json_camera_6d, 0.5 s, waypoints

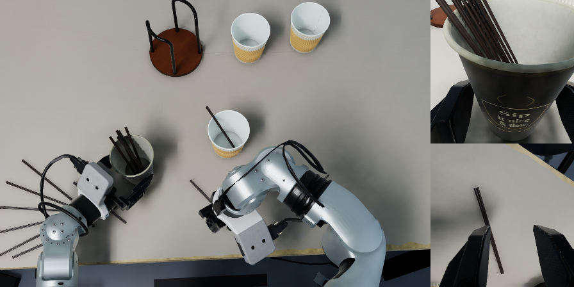R 10 128 896, -17 40 90, -83 44 -35, 32. L -139 39 935, 63 -61 48, 76 62 -22, 61. Camera 939, 0 -32 -95
{"right": {"position": [0.010, 0.128, 0.896], "rotation": [0.535, 0.805, -0.257, -0.827, 0.437, -0.354], "gripper": 0.032}, "left": {"position": [-0.139, 0.039, 0.935], "rotation": [0.160, -0.502, -0.850, 0.756, 0.616, -0.221], "gripper": 0.061}}

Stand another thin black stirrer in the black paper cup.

{"right": {"position": [0.026, 0.124, 0.904], "rotation": [0.636, 0.738, -0.224, -0.769, 0.584, -0.261], "gripper": 0.032}, "left": {"position": [-0.139, 0.039, 0.935], "rotation": [0.160, -0.503, -0.849, 0.756, 0.616, -0.222], "gripper": 0.058}}
